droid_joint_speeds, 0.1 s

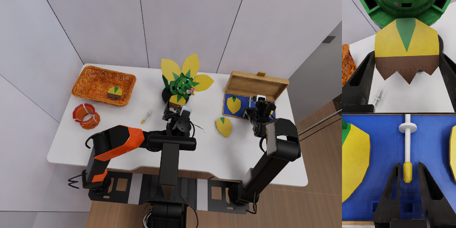R joints -10 106 -37 -33 2 -1, 413 -394 16, 77 -10 -64, -13 -99 0, 20. L joints -68 114 -63 -34 68 6, 322 -4 155, 98 4 -19, -4 -92 -39, 73. Camera -106 -4 889, 46 2 -89, 8 -100 1

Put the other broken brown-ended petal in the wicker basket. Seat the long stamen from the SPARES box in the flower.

[-0.01, -0.02, 0.04, -0.04, -0.06, 0.05, 0.78, 0.00, 0.00, 0.00, 0.00, 0.00, 0.01, 0.38]
